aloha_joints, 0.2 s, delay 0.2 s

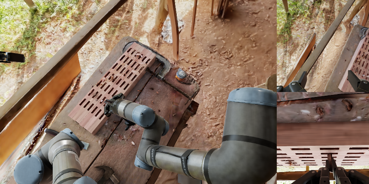R joints -13 -113 -126 12 77 -167, 334 159 109, 38 60 -71, -85 53 0, 11. L joints -44 -54 -111 -86 71 41, 371 467 413, 45 -1 -89, 2 -100 2, 88. Camera 41 0 1004, 37 1 -93, 7 -100 2
[-0.762, -0.940, -1.935, -1.509, 1.233, 0.723, 1.00, -0.234, -1.964, -2.194, 0.210, 1.340, -2.914, 0.12]

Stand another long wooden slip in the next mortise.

[-0.762, -0.940, -1.935, -1.509, 1.233, 0.723, 1.00, -0.233, -1.982, -2.199, 0.230, 1.340, -2.912, 0.01]
